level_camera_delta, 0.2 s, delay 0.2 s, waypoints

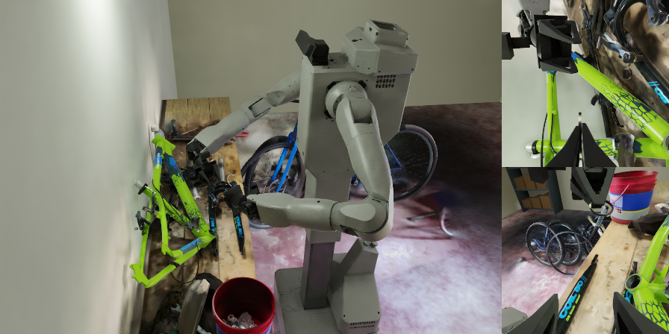R -154 1124 1524, 51 22 -83, -86 10 -50, 45. L -99 1090 1391, -52 36 78, 32 92 -21, 2. Camera 1332, 0 56 83, 100 0 0

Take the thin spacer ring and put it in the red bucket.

R469529553503503505501 L514494437494482473498
